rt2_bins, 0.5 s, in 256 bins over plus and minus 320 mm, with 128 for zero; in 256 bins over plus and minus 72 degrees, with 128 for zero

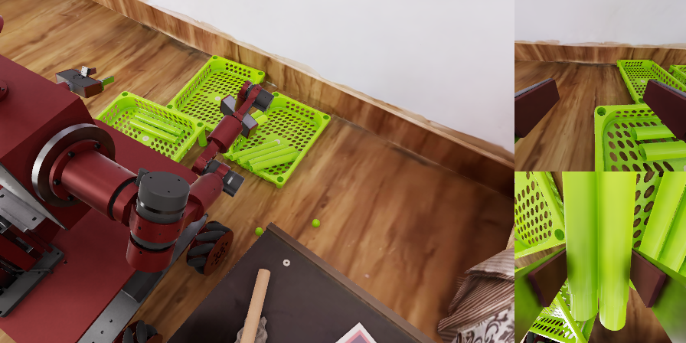R 599 -127 152, 9 26 -96, -22 -93 -28, 56. L 475 429 271, 94 1 -33, 2 -100 1, 92. Camera -158 -702 1229, 48 30 -82, 53 -85 0

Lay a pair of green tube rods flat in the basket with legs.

0 105 169 138 120 117 187 214 128 128 128 128 128 128 1
